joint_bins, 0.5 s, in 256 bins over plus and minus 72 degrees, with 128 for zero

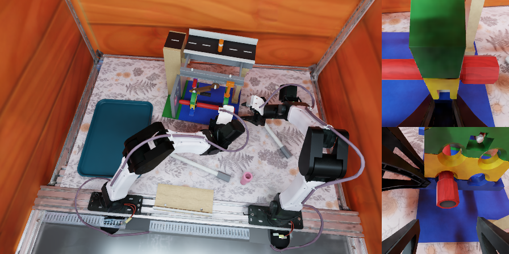R joints 1 103 66 -26 -55 -76, 393 -171 119, 26 82 -51, 96 -15 25, 56. L joints -60 122 78 6 -47 -30, 375 -90 94, 90 -10 -43, -11 -99 0, 18. Camera -135 19 940, 47 2 -88, 8 -100 2

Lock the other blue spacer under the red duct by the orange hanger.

128 128 128 128 128 128 157 128 128 128 127 128 128 0
